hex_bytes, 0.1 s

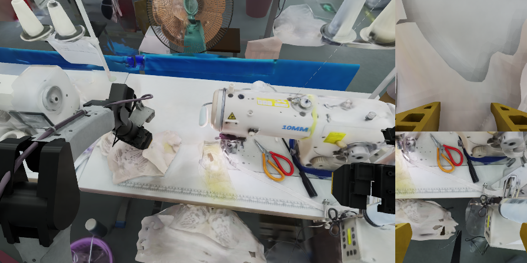R 288 348 144, 7 87 49, 99 -1 -13, 94. L -197 626 430, 10 94 33, 90 6 -44, 42. Camera 670, 0 80 59, 100 0 0

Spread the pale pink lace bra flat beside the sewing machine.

8008008008008008000008008067FC8008008008C6
